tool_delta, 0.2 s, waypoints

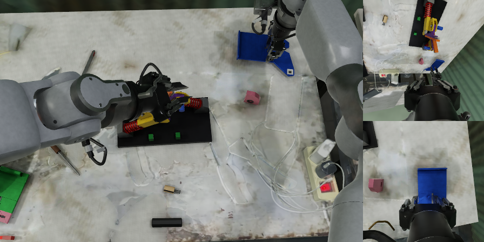R 251 968 576, -5 100 4, 10 -4 99, 43. L 11 716 334, 58 70 42, -37 -23 90, 19. Camera 996, 0 94 35, 100 0 0

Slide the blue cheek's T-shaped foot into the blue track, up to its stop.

R517484462498501483457 L512494476512489477502
